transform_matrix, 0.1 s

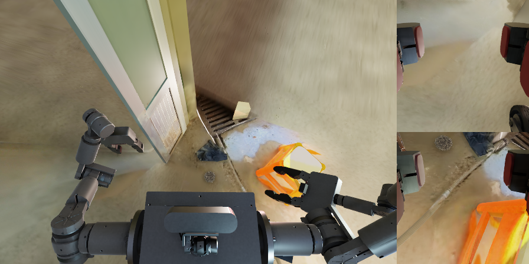R 240 -376 344, 37 58 -73, 90 -42 13, 106. L 436 407 273, 4 -3 -100, -1 -100 3, 106. Camera 42 0 1432, 40 1 -92, 0 -100 -1
right matrix: 0.228 0.899 0.375 0.240 0.702 -0.419 0.576 -0.376 0.675 0.131 -0.726 0.344; gripper: 0.106
left matrix: 0.999 -0.007 0.039 0.436 -0.006 -1.000 -0.026 0.407 0.039 0.026 -0.999 0.273; gripper: 0.106

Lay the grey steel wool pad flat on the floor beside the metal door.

right matrix: 0.213 0.935 0.285 0.250 0.725 -0.346 0.595 -0.338 0.655 0.080 -0.751 0.322
left matrix: 0.999 -0.006 0.038 0.436 -0.005 -1.000 -0.025 0.407 0.038 0.025 -0.999 0.273
